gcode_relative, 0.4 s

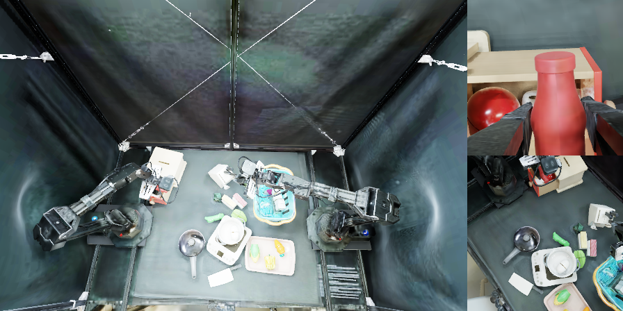R 147 -23 263, 25 76 -59, -95 32 1, 0. L 136 317 147, -4 -22 -98, -97 23 -1, 26. Camera -223 -1 1229, 45 -1 -89, 2 -100 2

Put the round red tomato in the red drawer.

T1 G91 G1 X0.0 Y0.0 Z0.0 A0.0 B0.0 C0.0 S0.5
T2 G91 G1 X12.8 Y19.2 Z1.7 A-0.5 B0.3 C-0.1 S0.0
